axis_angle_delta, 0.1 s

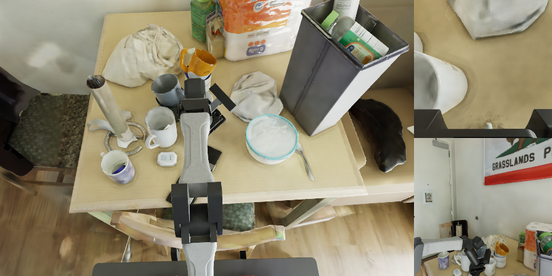R 587 -3 26, 41 -25 -88, -76 -62 -18, 35. Camera 149 -9 788, 48 -2 -88, -4 -100 0

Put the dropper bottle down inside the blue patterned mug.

position: -0.5 0.1 -0.7; rotation: 0.10 1.00 0.00 1.4; gripper: 3.5
